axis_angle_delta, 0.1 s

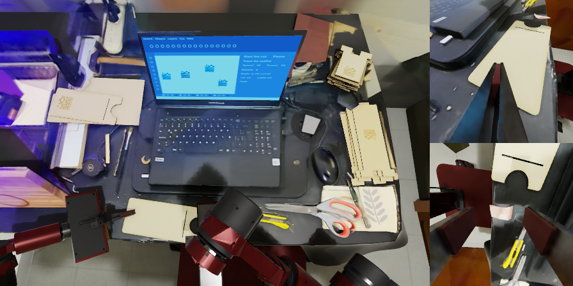R 219 102 71, -3 4 -100, 99 12 -2, 60. L 263 338 17, 31 -76 -57, -93 -37 0, 0. Camera 285 59 717, 26 7 -96, 6 -100 -6

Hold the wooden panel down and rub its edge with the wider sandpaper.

right position: -0.2 -0.8 -3.3; rotation: -0.96 -0.22 0.17 9.1; gripper: 6.0
left position: -0.1 0.1 -0.2; rotation: 0.95 0.13 0.28 0.5
